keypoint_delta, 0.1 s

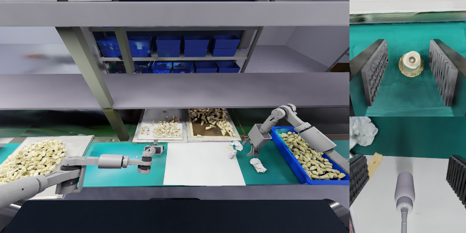R 462 697 370, 1 100 -1, 2 -1 -100, 68. L -122 787 440, 1 82 57, 100 0 -2, 37. Base. Camera 818, 0 73 69, 100 0 0

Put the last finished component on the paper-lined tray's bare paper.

R500500500500500504500500495 L501503496505501499496501499 B500500500
